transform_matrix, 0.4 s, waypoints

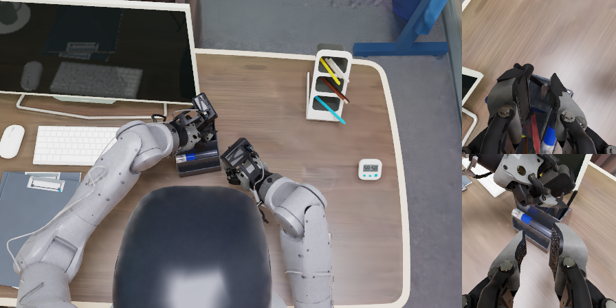R 434 -26 262, 63 68 -38, 73 -68 0, 25. L 533 23 201, 48 -62 -63, -84 -54 -11, 15. Camera 52 -50 1263, 36 1 -93, 3 -100 0
right matrix: 0.257 0.731 0.632 0.434 0.276 -0.682 0.677 -0.026 0.926 0.001 -0.377 0.262; gripper: 0.025
left matrix: 0.267 -0.837 0.478 0.533 -0.577 -0.536 -0.616 0.023 0.772 -0.112 -0.626 0.201; gripper: 0.015

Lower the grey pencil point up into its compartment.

right matrix: 0.256 0.731 0.632 0.434 0.277 -0.682 0.677 -0.026 0.926 0.002 -0.377 0.262
left matrix: 0.272 -0.828 0.490 0.527 -0.567 -0.550 -0.613 0.021 0.777 -0.111 -0.620 0.241; gripper: 0.016
